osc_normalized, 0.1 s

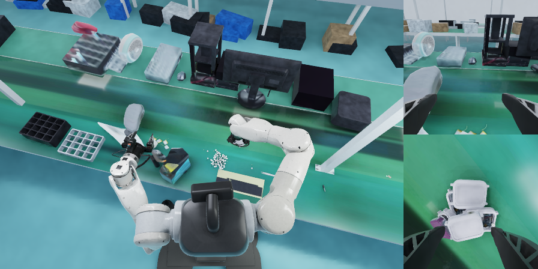R 518 -206 53, 27 -12 -96, -48 84 -24, 60. L 458 303 250, 92 -26 -28, -27 -96 0, 82. Camera -110 26 1211, 49 -2 -87, -7 -100 -2

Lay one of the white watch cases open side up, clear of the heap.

[0.003, 0.000, -0.005, -0.015, 0.004, 0.110, -0.42, 0.000, 0.000, 0.000, 0.000, 0.000, 0.000, -1.00]
